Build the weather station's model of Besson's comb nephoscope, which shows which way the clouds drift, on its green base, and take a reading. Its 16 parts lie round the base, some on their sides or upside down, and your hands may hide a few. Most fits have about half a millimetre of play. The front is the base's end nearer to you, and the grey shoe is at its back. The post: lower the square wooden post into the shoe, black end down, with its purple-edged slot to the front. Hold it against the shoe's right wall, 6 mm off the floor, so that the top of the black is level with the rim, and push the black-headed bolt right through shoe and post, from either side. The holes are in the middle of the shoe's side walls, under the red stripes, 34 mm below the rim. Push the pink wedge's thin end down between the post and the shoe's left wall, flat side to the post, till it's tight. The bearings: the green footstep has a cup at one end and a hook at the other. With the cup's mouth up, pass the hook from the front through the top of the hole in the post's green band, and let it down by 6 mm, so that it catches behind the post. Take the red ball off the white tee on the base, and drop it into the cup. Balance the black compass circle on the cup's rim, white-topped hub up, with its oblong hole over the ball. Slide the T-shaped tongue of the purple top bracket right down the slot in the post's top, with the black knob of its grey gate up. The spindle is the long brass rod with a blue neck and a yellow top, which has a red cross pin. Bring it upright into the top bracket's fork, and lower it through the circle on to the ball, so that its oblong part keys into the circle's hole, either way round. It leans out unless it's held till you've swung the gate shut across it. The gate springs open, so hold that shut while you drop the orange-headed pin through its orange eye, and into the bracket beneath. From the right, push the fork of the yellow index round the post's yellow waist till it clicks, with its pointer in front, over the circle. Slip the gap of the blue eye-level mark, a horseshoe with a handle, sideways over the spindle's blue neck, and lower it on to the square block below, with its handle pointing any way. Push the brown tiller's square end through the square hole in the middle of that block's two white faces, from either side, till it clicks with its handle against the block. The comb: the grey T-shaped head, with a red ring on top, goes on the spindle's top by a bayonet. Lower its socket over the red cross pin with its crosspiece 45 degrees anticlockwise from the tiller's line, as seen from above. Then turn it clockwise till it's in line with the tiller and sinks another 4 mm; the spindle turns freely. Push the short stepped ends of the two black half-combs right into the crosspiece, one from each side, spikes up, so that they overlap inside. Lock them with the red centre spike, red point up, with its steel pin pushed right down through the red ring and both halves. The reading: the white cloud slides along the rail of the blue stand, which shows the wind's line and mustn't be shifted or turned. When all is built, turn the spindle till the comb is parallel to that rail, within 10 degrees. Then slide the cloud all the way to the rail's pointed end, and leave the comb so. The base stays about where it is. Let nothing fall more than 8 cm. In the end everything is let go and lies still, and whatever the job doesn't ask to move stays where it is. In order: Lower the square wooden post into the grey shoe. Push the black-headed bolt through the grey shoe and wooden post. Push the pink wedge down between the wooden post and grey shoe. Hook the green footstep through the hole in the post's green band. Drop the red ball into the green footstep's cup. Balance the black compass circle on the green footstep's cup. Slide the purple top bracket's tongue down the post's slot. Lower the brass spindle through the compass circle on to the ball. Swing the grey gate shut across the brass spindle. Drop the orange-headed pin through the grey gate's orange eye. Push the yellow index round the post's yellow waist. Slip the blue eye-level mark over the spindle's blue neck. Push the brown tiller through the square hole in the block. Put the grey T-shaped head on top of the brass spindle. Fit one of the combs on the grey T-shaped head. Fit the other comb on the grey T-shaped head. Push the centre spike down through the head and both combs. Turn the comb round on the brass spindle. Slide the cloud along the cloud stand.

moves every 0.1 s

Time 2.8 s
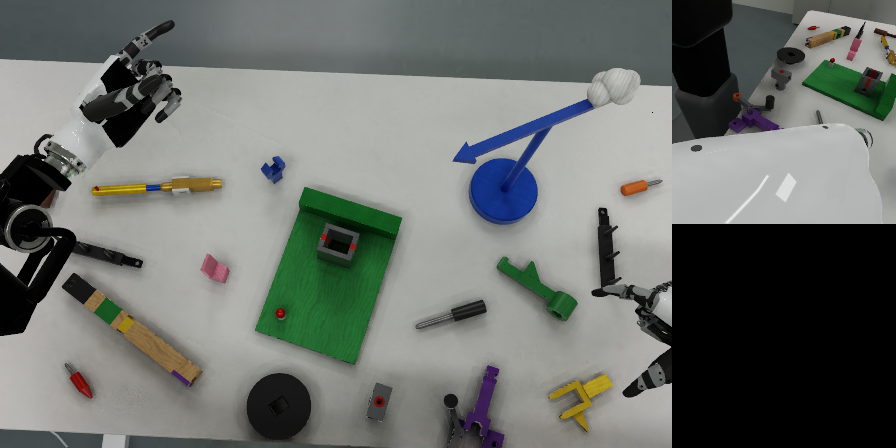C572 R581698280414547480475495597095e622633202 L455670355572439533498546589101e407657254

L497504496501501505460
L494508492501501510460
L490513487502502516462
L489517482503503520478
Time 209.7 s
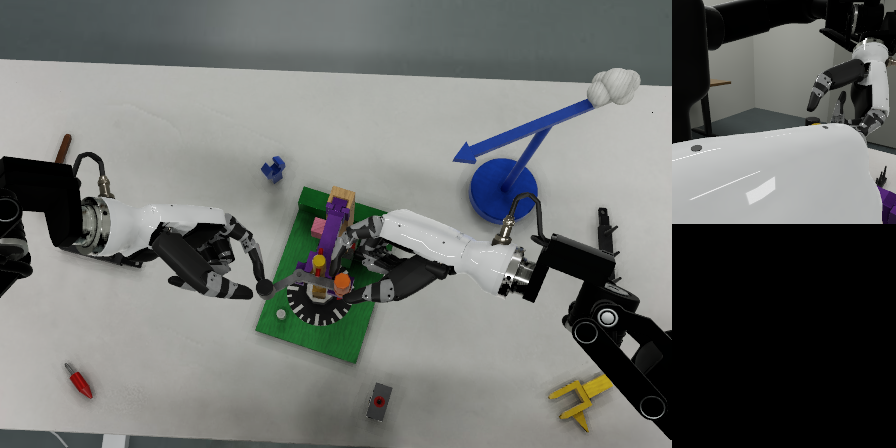C572 R503672290413497450450499587022e604665236 L480674288583518448530565569022e398617247

R500496501
R500497500
R500498500
hold
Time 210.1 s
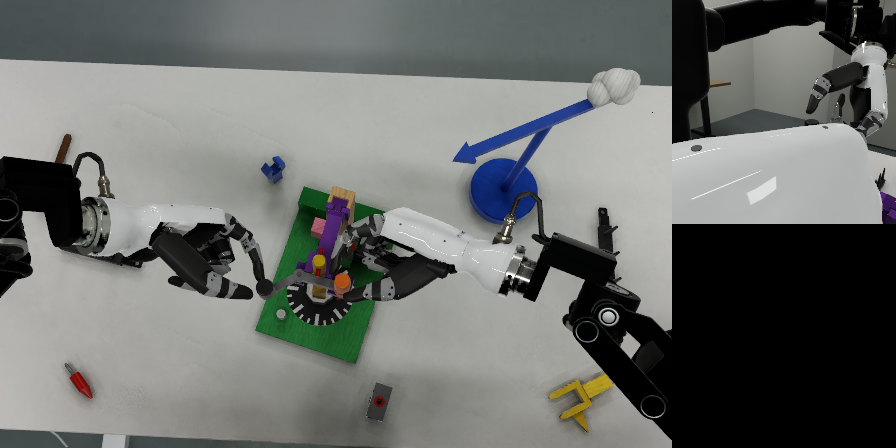C572 R503671290413497450450499587023e604665236 L480674288583518448530565569022e398617247

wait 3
R501494501500500500510
R502489501500500500510
R504486501500500499507
R505484501
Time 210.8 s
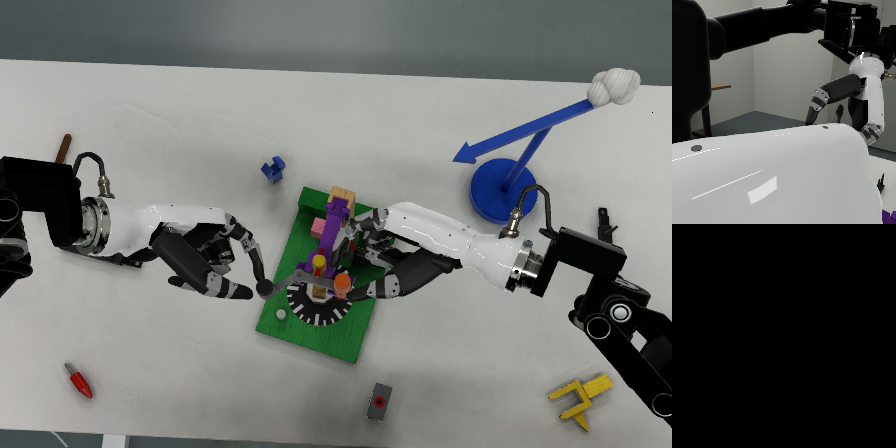C572 R504666291413496450450499587029e605662237 L480674288583518448530565569022e398617247

R511488501503500497500
R517494499505500494500
R532507499508501488500
R543518499510502484500
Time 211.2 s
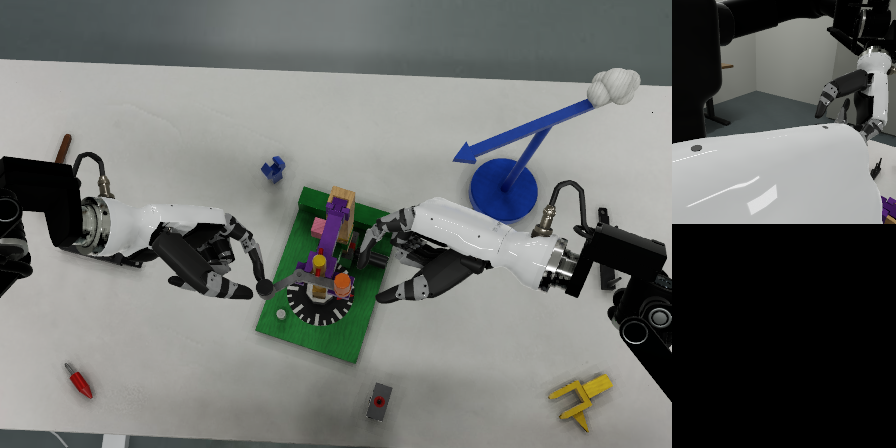C572 R513665290414511450450497586029e609657233 L480674288583518448530565569022e398617247

R551527500509503483500
R554534499508504482500
R555536499507505483500 L497499504
R554536497506505485500 L495498507
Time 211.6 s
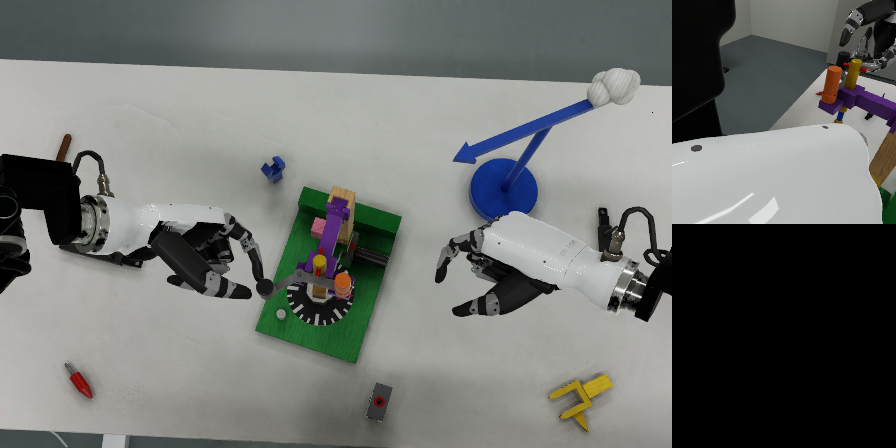C572 R531676289417535456453498588030e617651223 L480674288583517447530566569022e398617247

R554537496505505485500 L494493508
R553538494504504485500 L494487507
R553538492504504486500 L490485507
R553538490504504487500 L486485506502498501500
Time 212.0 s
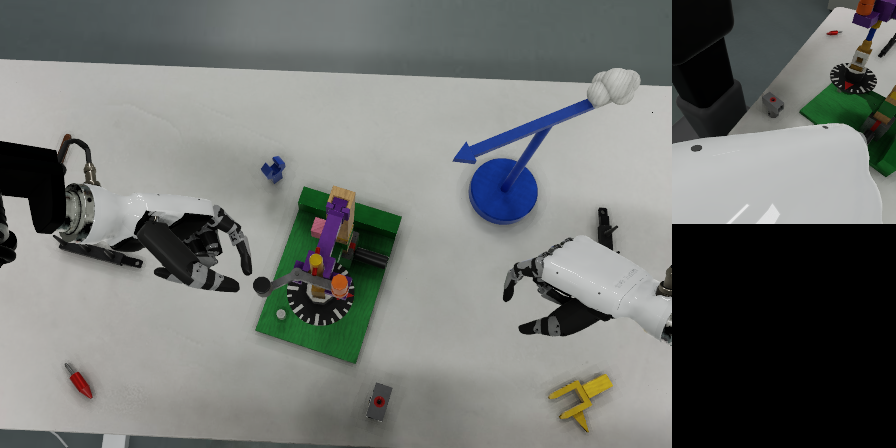C572 R554692286426558465457499590030e621644210 L476670289582518446530566568022e398616246

R552540487503503486500 L477497503503496505500
R551540485503502486500 L470507499504496508500
R549540484504501487500 L460516495505495511500
R549541482504501486500 L455518493506495512500
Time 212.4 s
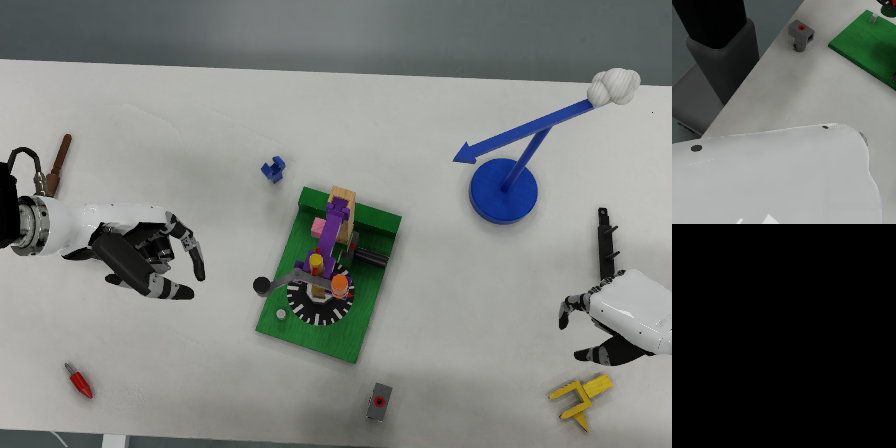C572 R574708280439574471458501591030e622640202 L462675288581533451518565574022e392615238

R546540480504500486500 L454518492505495511500e486497472
R544539480504499487500 L456517492504495511500e488498473
R535532482503499490500 L465513494504495509500
R526526485503499492500 L473509496504496506500
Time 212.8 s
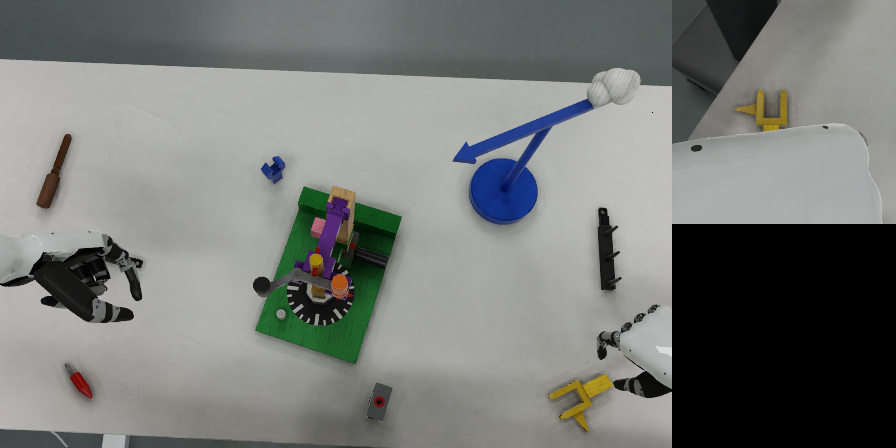C572 R589722272453585475456502590030e622638199 L446682284577548457505563578022e387615229

R514514492502499496500 L486504499502498502500
R505505496 L496499502
R502502499 L499499503
R501502499 L499499503
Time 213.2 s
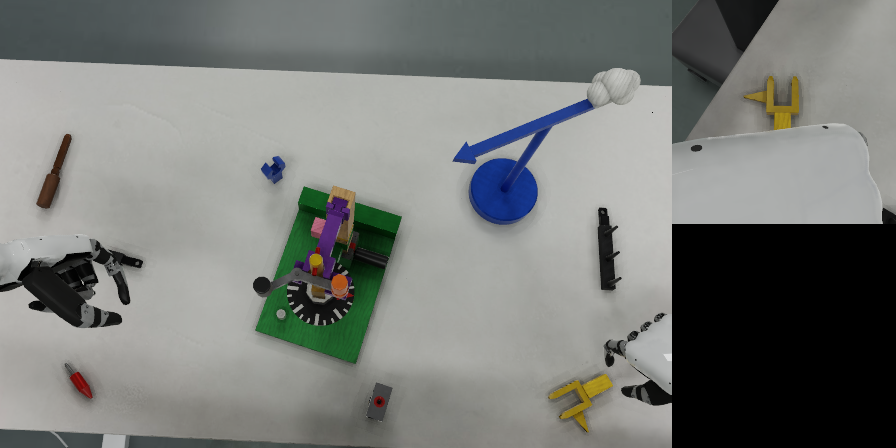C572 R591724271455586476456502590030e622638198 L443683284576549458504562578022e386615227

R501501499 L499499503
L499499503
L499499502
hold
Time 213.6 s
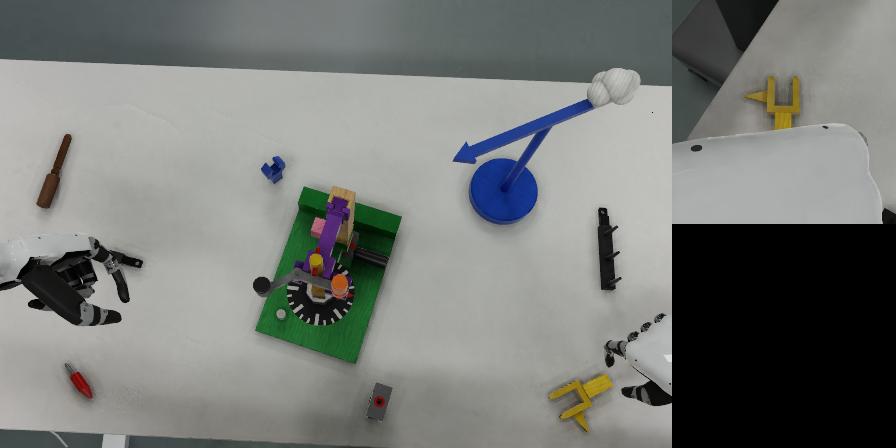C572 R591724271455586476456502590030e622638198 L443683284577549458503562579022e386616227

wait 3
R499506499
R498512498499501500500
R497514498
R497513499
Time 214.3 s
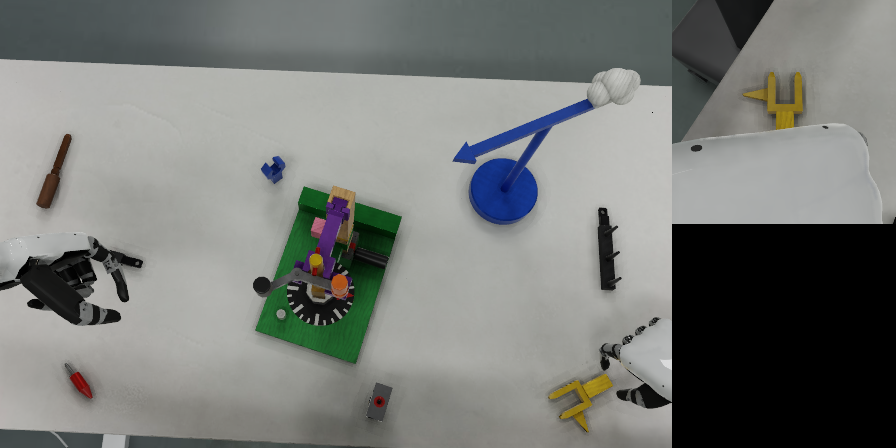C572 R591728270455586475457503590030e622641199 L443683284577549459503562579022e386616227

R497511499
R497510499
R498509499
R498507500
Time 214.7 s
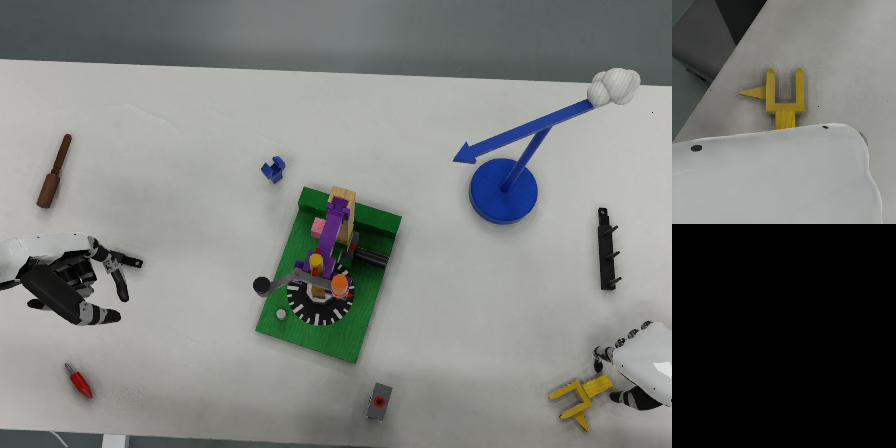C572 R590732270455586475457503590030e622643199 L443683284577549459503562579022e386616227

R498504500
hold
hold
hold
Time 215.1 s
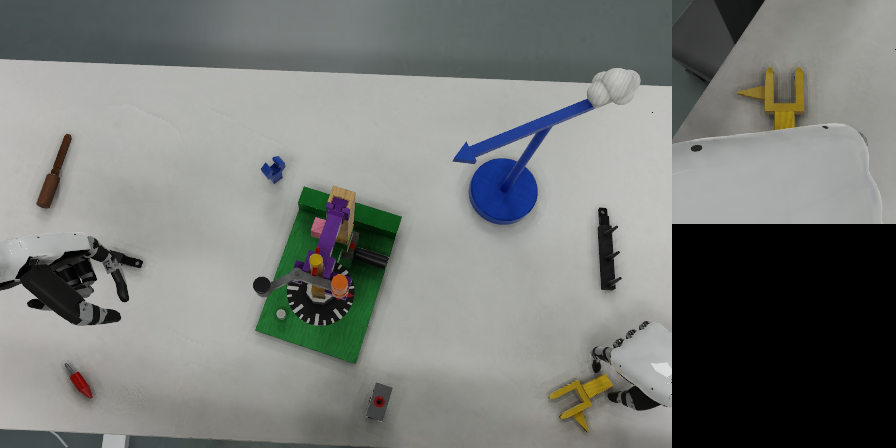C572 R590733270455586475457503590030e622644199 L443683284577549459503562579022e386616227

R499500500500500500466
R500500500500500500466
R500500500500500500488
R500500500500500500488
R500500500500500500488
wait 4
R500494500
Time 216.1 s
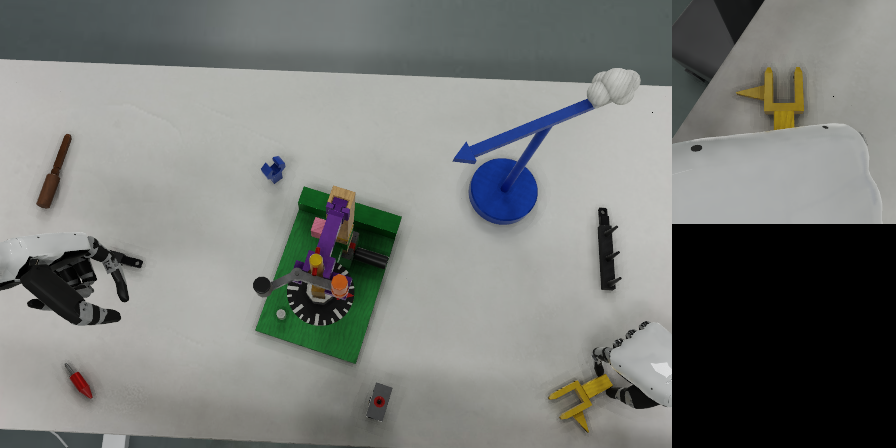C572 R590733270455586475457503590017e622643199 L443683284577549459503562579022e386616227

R500489500
R502483502
R502480502
R498484505500504500490
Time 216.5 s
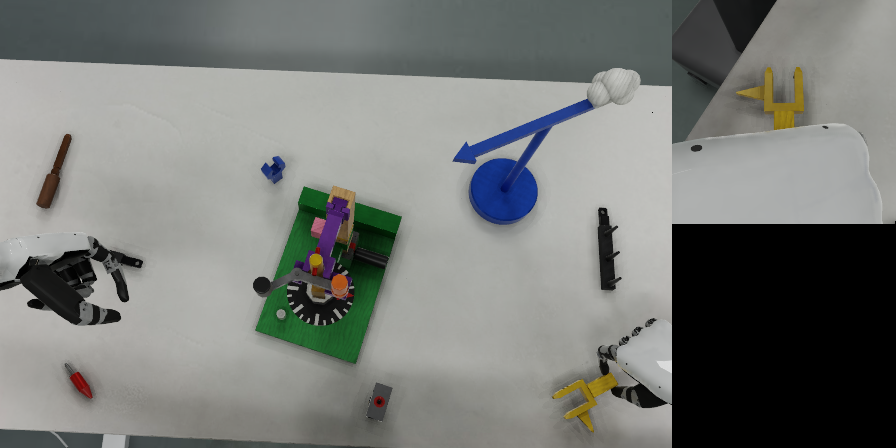C572 R589727270454585476458503591017e622640198 L443683284577549459503562579022e386616227

R495490507500507500490
R491496509501513500490
R490499512501518500490
R491501509499520500490
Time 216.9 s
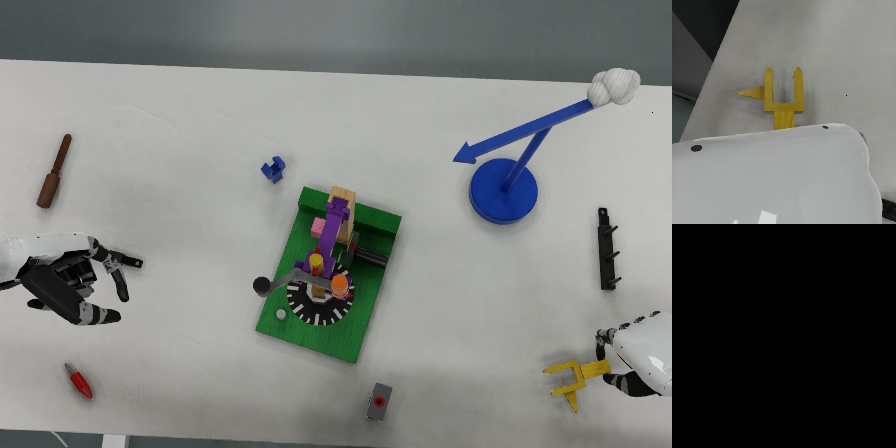C572 R587725274451586485476503597017e622638198 L443683284577549459503562579022e386616227

R492500510500521500490
R493500507500517500490
R493501504499513501490
R495503503500510500490
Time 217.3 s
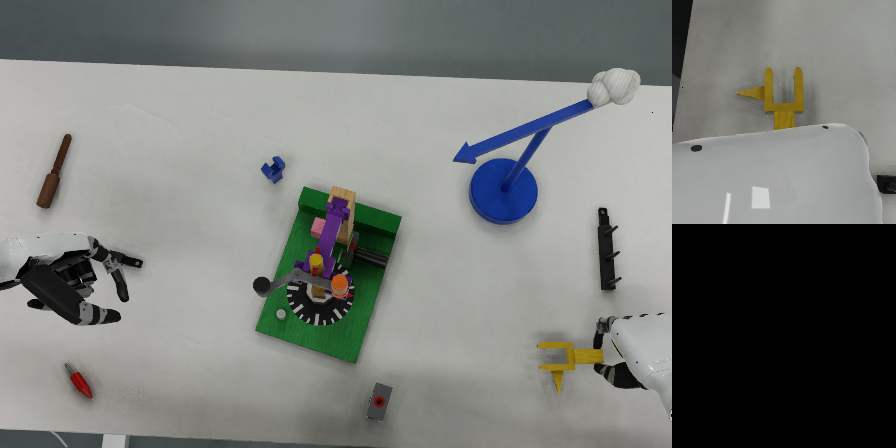C572 R586726278449586499504503600017e622641198 L443683284577549459503562579022e386616227

R496505503500506500490
R497510501
R498513500
R499508500
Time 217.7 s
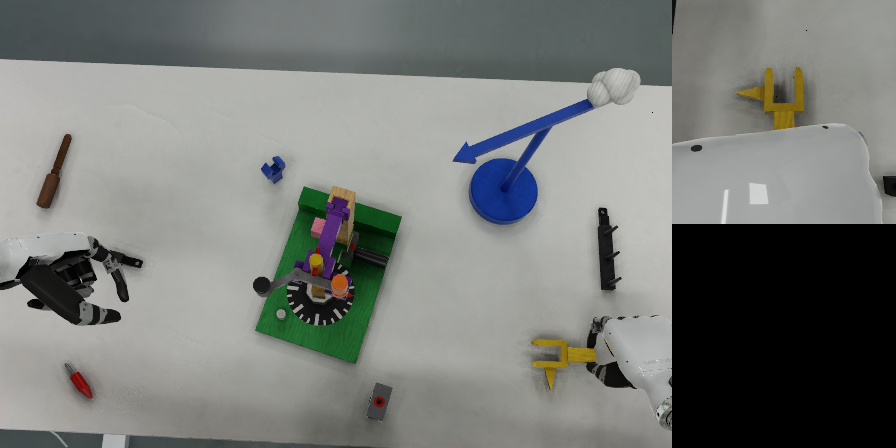C572 R585729278449586501508503600017e622645199 L443683284577549459503562579022e386616227

R500502500
hold
hold
R501503500
R501505500
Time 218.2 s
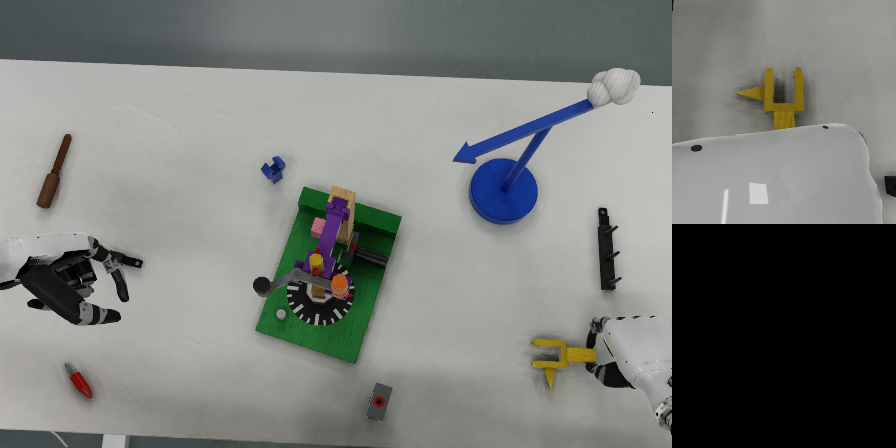C572 R585730278449586501508503600017e622646199 L443683284577549459503562579022e386616227

R499506500
R499506500
R499505500
R500503500
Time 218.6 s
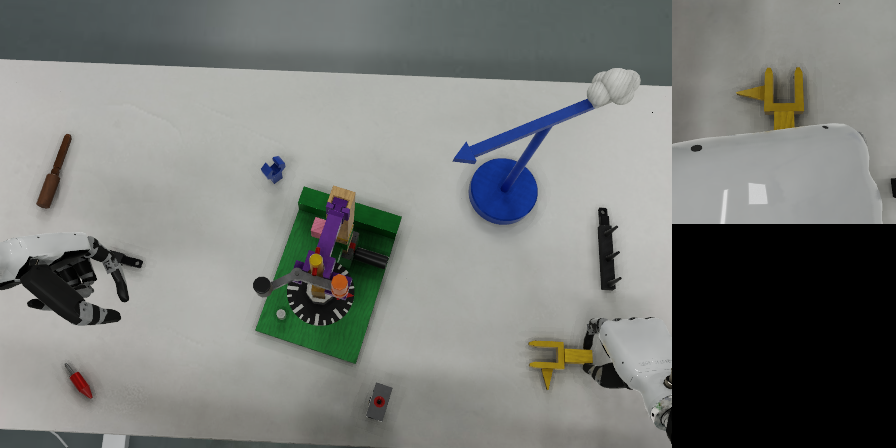C572 R585732278449586501508503600017e622648200 L443683284577549459503562579022e386616227

hold
hold
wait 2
R500501500500500500524
R500501500500500500524
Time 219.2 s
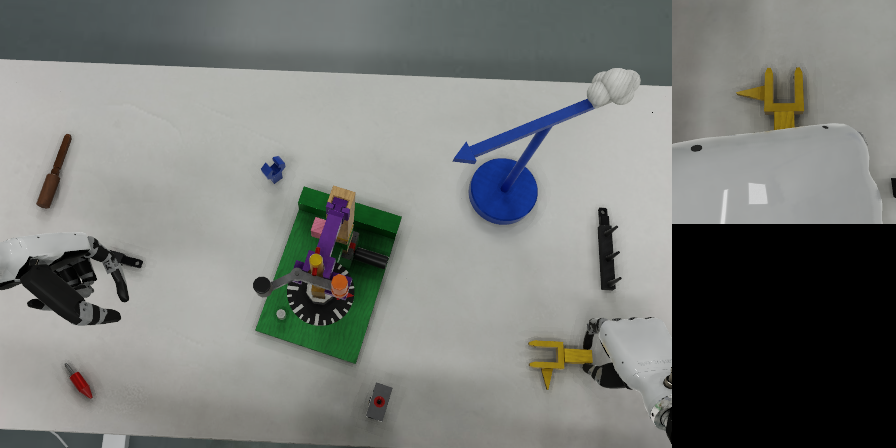C572 R585733278449586501508503600018e622648200 L443683284577549459503562579022e386616227

R500500500500500500512
R500500500500500500505
hold
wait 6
R500495500
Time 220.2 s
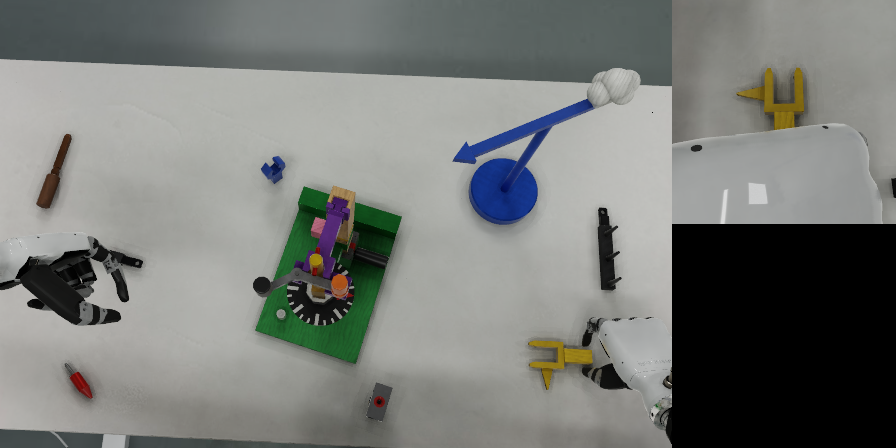C572 R585733278449586501508503600028e622648200 L443683284577549459503562579022e386616227

R501490500
R502485501
R502483501
R502485502500499501500
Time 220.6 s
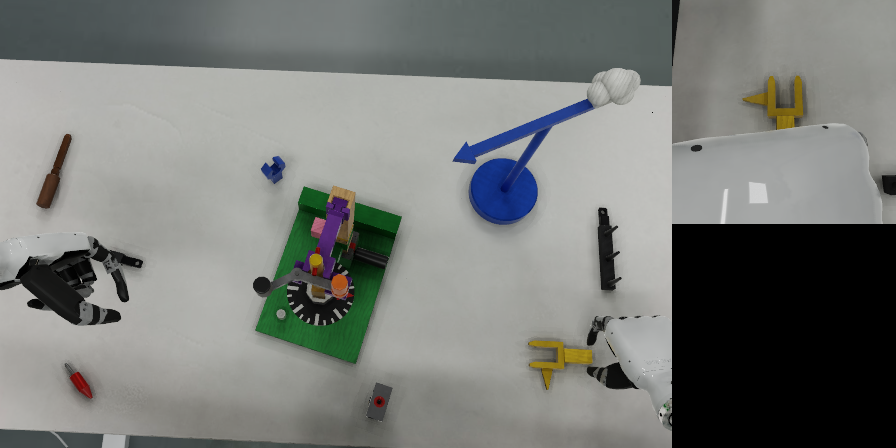C572 R585727278448585501507504600028e622644199 L443683284577549459503562579022e386616227

R502487502500498503500
R501493503499496507500
R501498503498494510500
R503500503499494510500
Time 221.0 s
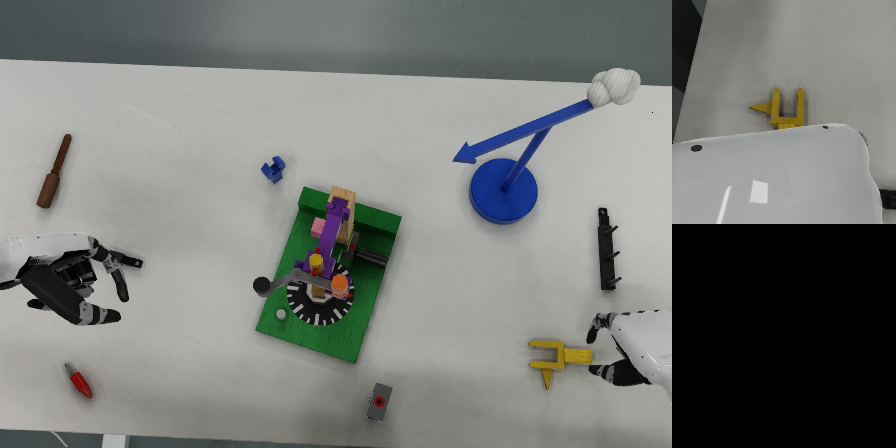C572 R585725279438578495499506600028e622642199 L443683284577549459503562579022e386616227

R502501503499495509500
R500501503499496508500
R499500503499496509500
R499500503498494512500
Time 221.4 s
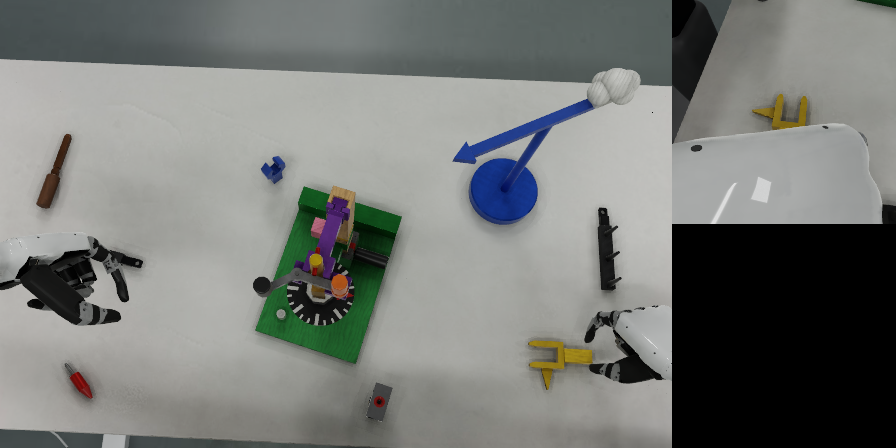C572 R585726279428568488490507599028e622645200 L443683284577549459503562579022e386616227

R499500503498492515500
R498499504499494513500
R498499504499496510500
R498499502500498505500
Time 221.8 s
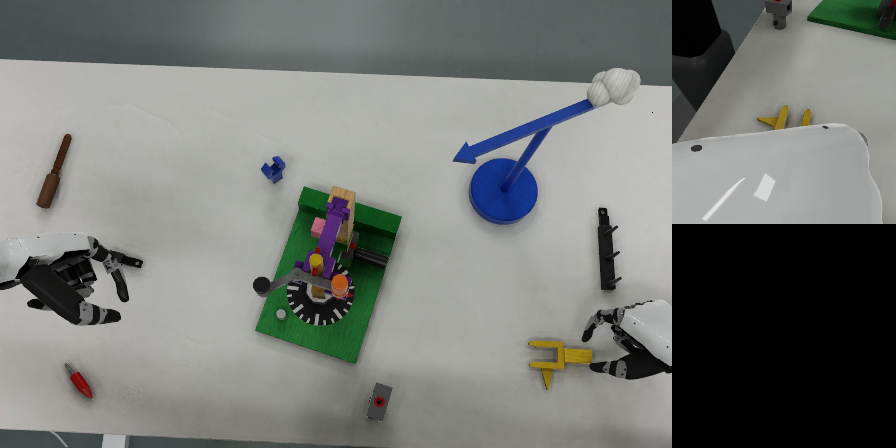C572 R584726279419556480481507598028e621651203 L443683284577549459503562579022e386616227

R499500502
hold
hold
hold
R497505500500500501506
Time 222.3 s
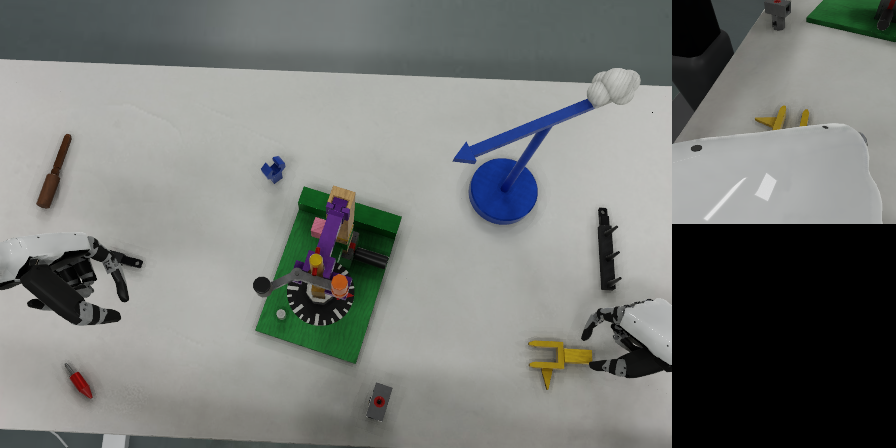C572 R584726280419555481481506598029e621651203 L443683284577549459503562579022e386616227

R495511499499500501506
R495513498499500501505
R495512499
R496511499
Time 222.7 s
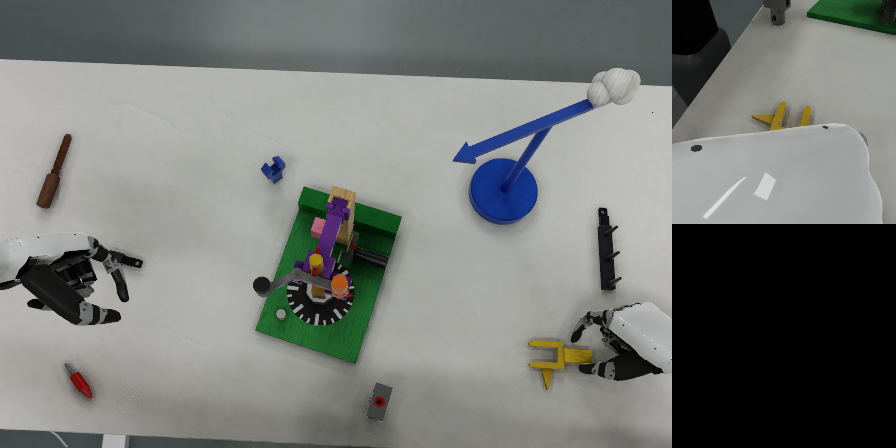C572 R582731279418554481481506598030e620655204 L443683284577549459503562579022e386616227

R497509499
R497508499
R498507499
R499504499
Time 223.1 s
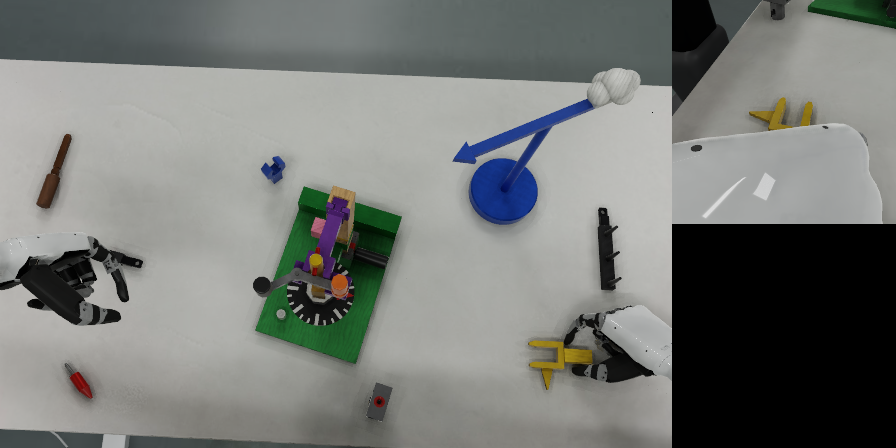C572 R581734279418554481481506598030e620657205 L443683284577549459503562579022e386616227

hold
hold
hold
R500500500500500500465
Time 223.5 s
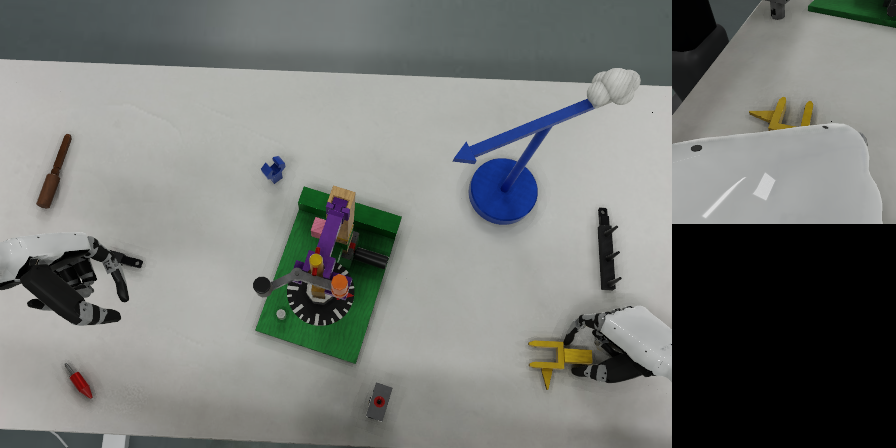C572 R581734279418554481481506598024e620657205 L443683284577549459503562579022e386616227

R500500500500500500465
R500500500500500500488
R500500500500500500488
R500500500500500500488
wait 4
R501495501
R501489501
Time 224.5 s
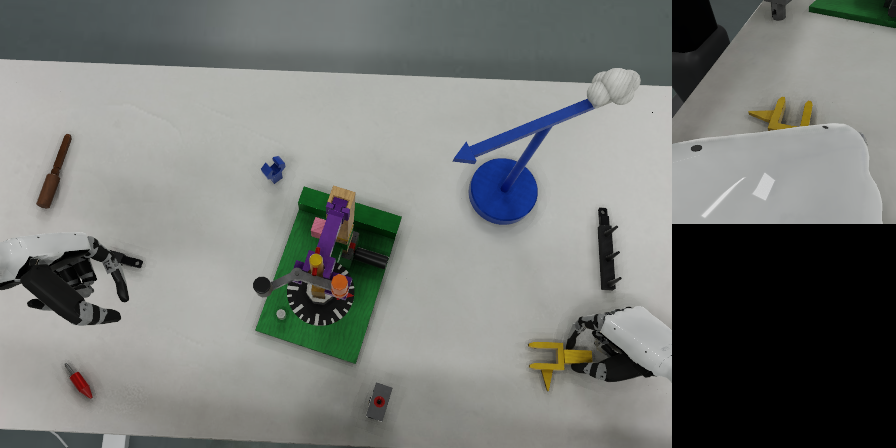C572 R581734279418554480481507598018e620657205 L443683284577549459503562579022e386616227

R502483502
R503480502
R496481507
R488482512502501500490
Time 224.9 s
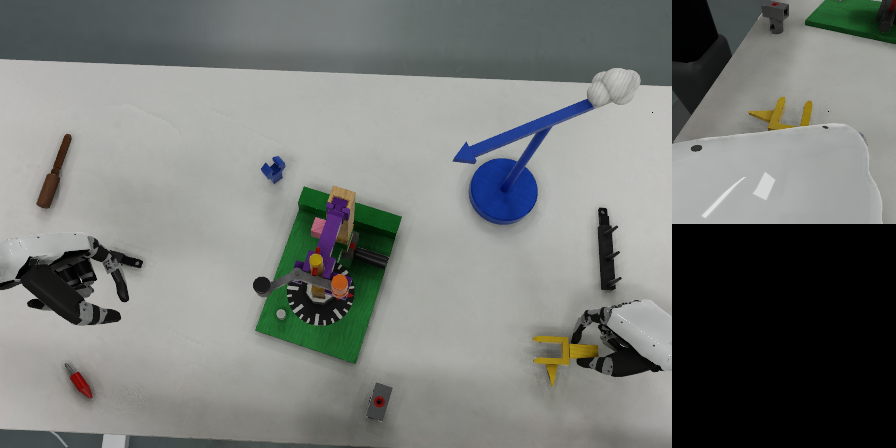C572 R581727280418554480481507598018e621652204 L443683284577549459503562579022e386616227

R472481519503502501490
R462482523503504502490
R450480526503504504490
R446479526502504504490
